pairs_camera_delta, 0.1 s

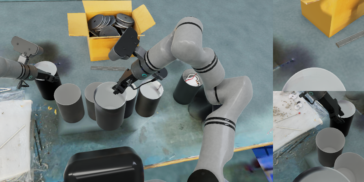R -66 -14 686, -54 31 78, 37 -75 55, 8. L -353 -60 863, 15 3 99, 90 41 -14, 35. Camera 889, 12 -55 -83

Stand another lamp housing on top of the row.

R: position x=+5 y=-34 z=+4 rotation rx=-0.3 ry=+2.2 rz=+2.7 grip=-8 | L: position x=+4 y=+1 z=+17 rotation rx=+0.0 ry=+0.1 rz=+0.1 grip=-16
